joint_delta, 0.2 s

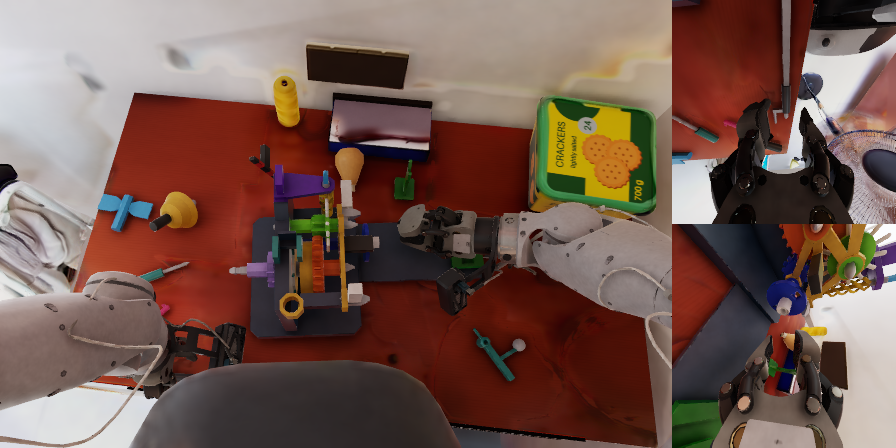R joints 39 -54 -78 -90 -58 24 -52, 456 -135 89, 19 92 -33, 40 23 89, 29. L joints -72 -80 82 -133 -1 -27 -11, 241 222 52, -11 0 -99, -99 4 11, 36. Camera 167 -24 852, 37 0 -93, 0 -100 0

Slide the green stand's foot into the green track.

R531443489551478435491501 L500500500500500500500501
